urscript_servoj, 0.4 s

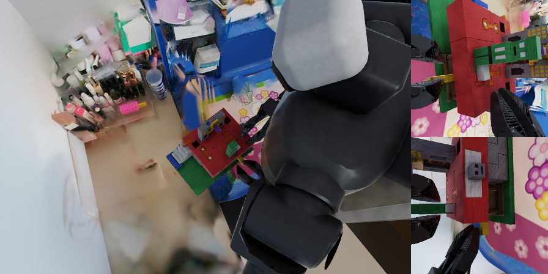R joints 16 -74 54 -138 163 -3 5, 146 -34 134, 30 81 -50, -94 35 1, 19. L joints 10 47 -87 -115 16 -6 62, 114 32 50, 77 -34 -53, -42 -91 -4, 25. Camera 111 304 1000, 17 -30 -94, -86 -51 0
servoj([0.2792, -1.2922, 0.9476, -2.4005, 2.8425, -0.0600, 0.0801]) # right
rq_move(202) # right
servoj([0.1816, 0.8272, -1.5130, -2.0120, 0.2867, -0.1086, 1.0775]) # left
rq_move(187) # left

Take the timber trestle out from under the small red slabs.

servoj([0.2123, 0.7385, -1.4909, -2.0048, 0.3364, -0.0821, 1.1373]) # left
rq_move(184) # left
